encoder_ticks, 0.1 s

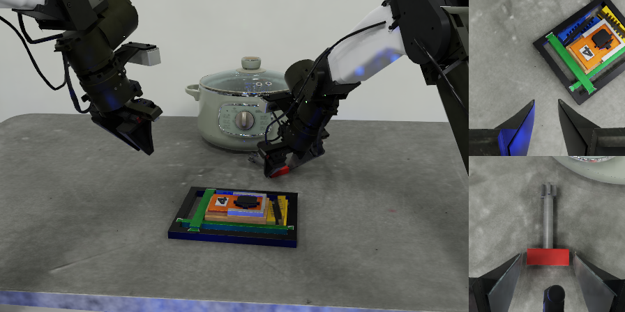R joints 25 128 95 -25 -8 -15, 491 -51 14, 39 35 -85, 66 -75 0, 57. L joints -23 78 60 -45 6 14, 292 158 127, 33 -28 -90, -61 -79 2, 24. Camera -338 -46 368, 93 9 -37, 10 -99 0
2333,3510,3134,1765,1955,1875,57,1789,2939,2727,1534,2120,2209,24

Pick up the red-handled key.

2331,3510,3136,1766,1950,1876,36,1763,2920,2697,1601,2201,2255,24
